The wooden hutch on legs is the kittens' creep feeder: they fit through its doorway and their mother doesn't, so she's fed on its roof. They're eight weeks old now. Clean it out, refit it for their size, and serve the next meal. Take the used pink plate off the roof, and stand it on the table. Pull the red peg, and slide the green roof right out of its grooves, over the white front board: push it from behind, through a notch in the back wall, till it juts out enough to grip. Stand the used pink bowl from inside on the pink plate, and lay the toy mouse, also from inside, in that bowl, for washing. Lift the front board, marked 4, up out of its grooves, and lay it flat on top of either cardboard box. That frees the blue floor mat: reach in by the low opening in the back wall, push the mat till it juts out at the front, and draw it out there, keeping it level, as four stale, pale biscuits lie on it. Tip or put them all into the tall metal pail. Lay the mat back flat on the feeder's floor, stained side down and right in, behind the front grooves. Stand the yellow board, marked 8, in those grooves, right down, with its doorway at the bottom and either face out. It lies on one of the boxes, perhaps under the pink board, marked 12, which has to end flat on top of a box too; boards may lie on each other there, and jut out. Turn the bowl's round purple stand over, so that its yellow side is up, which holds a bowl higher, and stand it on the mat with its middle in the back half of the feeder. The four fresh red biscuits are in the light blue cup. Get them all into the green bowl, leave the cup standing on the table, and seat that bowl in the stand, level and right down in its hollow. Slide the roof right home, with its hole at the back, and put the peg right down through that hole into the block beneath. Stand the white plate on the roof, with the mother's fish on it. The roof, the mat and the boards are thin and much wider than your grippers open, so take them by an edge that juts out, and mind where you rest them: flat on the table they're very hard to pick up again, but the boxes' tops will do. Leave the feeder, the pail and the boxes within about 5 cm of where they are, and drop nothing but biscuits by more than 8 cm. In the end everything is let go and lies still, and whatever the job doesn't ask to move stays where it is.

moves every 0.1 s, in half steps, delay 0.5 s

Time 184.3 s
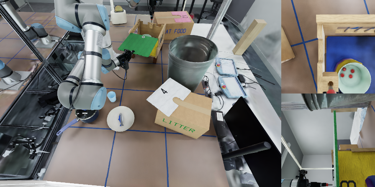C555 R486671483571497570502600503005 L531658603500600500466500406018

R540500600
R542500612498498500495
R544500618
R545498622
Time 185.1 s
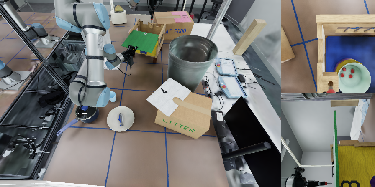C555 R494672498569497573501600503005 L531658603500600500466500406018

R545498624496500500495
R545498622
R539498606
R533498589
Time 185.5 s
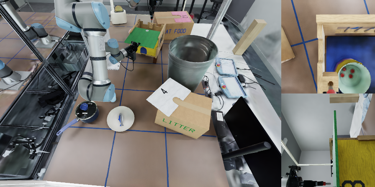C555 R499672513568498573501600502005 L531658603500600500466500406018

R524498562
R515500539
R509500521
R505500509
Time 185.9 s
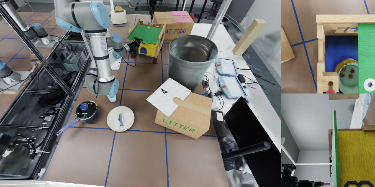C555 R504672528568499573500600501005 L531658603500600500466500406018

R502500504
hold
hold
hold
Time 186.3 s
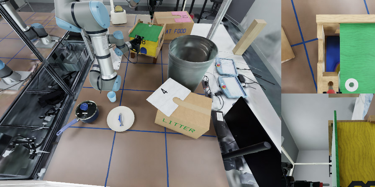C555 R507672536568500573500600500005 L531658603500600500466500406018

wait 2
R500500500500500502519
R500498500500500502519
R500500500500500502519
R500498500500500500519
R491498489500500500509
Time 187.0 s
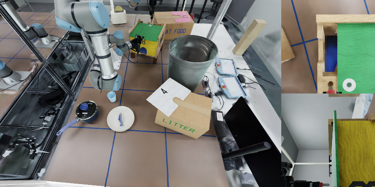C555 R508672537568500573500600500005 L531658603500600500466500406018

R481498480
R463498462
R447498446
R447498444
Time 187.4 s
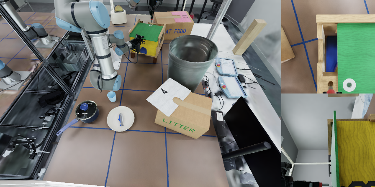C555 R508672537568500573500600500020 L531658603500600500466500406018

R449498446
R463498460500500500476
R477498475500500500476
R486498486500500500476
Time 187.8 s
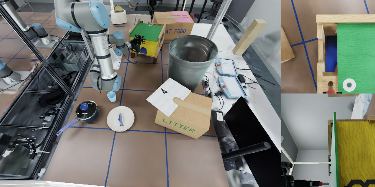C555 R506672535568500573500600500024 L531658603500600500466500406018

R493498493
R501498508500502500490
R507498523
R513496539
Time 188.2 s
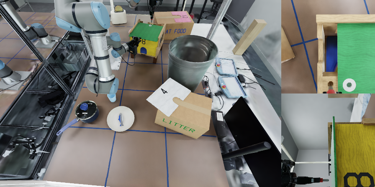C555 R500672529568501574500600500024 L531658603500600500466500406018

R518500552
R521498558
R523498560
R521498554
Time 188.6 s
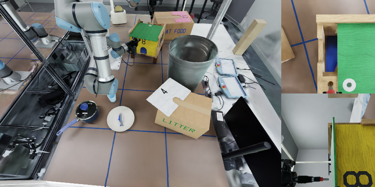C555 R499672528568500574500600500000 L531658603500600500466500406018

R518498548
R512500535
R509500523
R504500514
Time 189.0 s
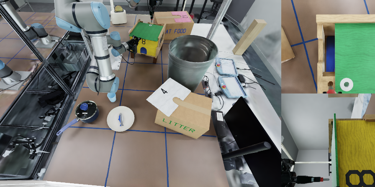C555 R501672533568500573500600500000 L531658603500600500466500406018

R503500508
R500500504
hold
hold
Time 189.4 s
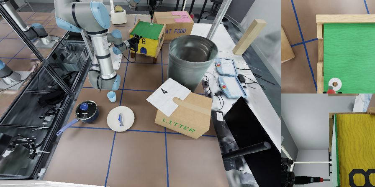C555 R503671538568500573500600500000 L531658603500600500466500406018

hold
R503500506
R503500510
R503500508
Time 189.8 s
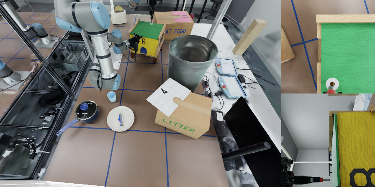C555 R503671540568500573500600500000 L531658603500600500466500406018

R503500506
R502500504
hold
hold
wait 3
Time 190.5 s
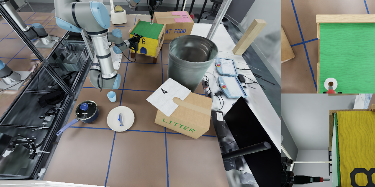C555 R504671541568501573500600499000 L531658603500600500466500406018

hold
R494500485
R488500469
R476500434502496502526 L500504500
R466500405502494504526 L502508500498500500490
R458506368504472520526 L502512500
R452510339508452533526 L504516500
R457514324510434547512 L502520498
R460518315509424557500 L502522498
R466522317506422564500 L500522498
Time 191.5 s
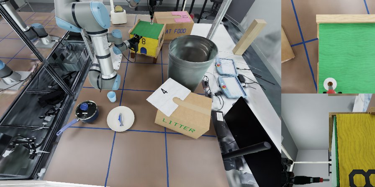C555 R503671538568501573500600499000 L531658603500600500466500406018

R468526318502420566500 L500524500
R472530318498420569500 L500526500
R474534316494418569500 L500530500
R477540309486418570500 L500532500
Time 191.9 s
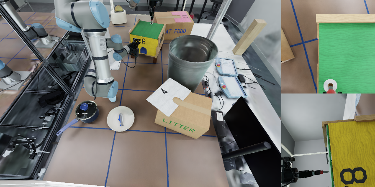C555 R498673520554505584488599502026 L532660603500600499466499406018

R477544305478418569500 L500534500
R478550301461422565500 L502532500
R478556299447428561500 L502528500
R476566303426438551500 L502520500
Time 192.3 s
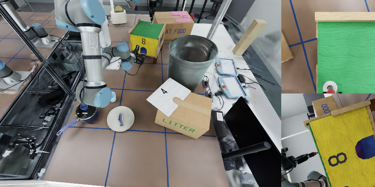C555 R496675503526512596466594498026 L532662603500600499466499406018

R477572309410448541500 L502512500
R478576319399458532500 L502506500
R479576325392462525500
R480572329390466521500
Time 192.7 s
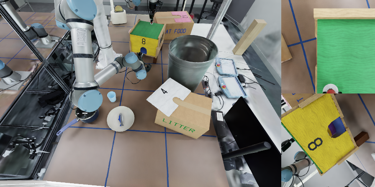C555 R492680479482519597442577474026 L532666603500600499466499406018

R480570331390466519500
R478570331389466513500
R480572333388464509500
R480578335389466499500
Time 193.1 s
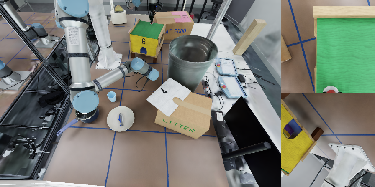C555 R489688456454542578440550438026 L532668603500600499466499406018

R480586337388466489500
R480596337390468477500
R483604339392470469500
R482616335395472462500
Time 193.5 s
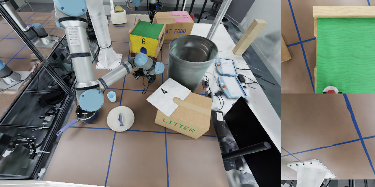C555 R486696439442564550447516417026 L532668603500600499466499406018

R482624333398474460500
R481620345413480464500
R481616357426484469500
R482596385445490476500
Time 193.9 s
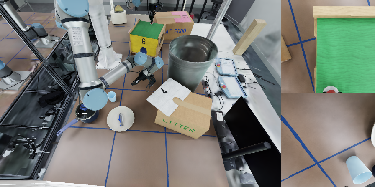C555 R483707416438579501461470413026 L532668603500600499466499406018

R483576411460494483500
R487550443475496491500
R490532465485498494500
R494518483492498497500
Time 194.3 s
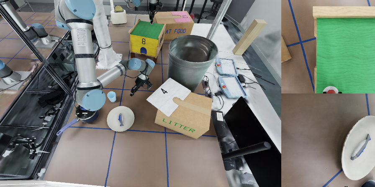C555 R480722396452579461463441428026 L532668603500600499466499406018

R495510491
R496504497
R496502498
hold
